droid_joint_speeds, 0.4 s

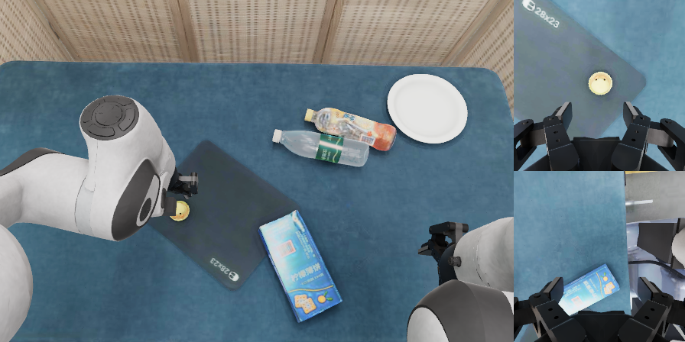R joints 1 -40 -1 -154 0 112 44, 323 -248 293, -3 1 -100, -100 -1 3, 85. L joints -27 -1 21 -146 -1 147 122, 454 198 134, 2 -2 -100, -12 99 -2, 60. Camera 250 8 867, 35 3 -94, 13 -99 2

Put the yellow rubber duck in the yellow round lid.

[0.00, 0.00, 0.00, 0.00, 0.00, 0.00, 0.00, 0.00, -0.06, 0.01, 0.06, 0.01, 0.00, -0.01, 0.00, 0.30]
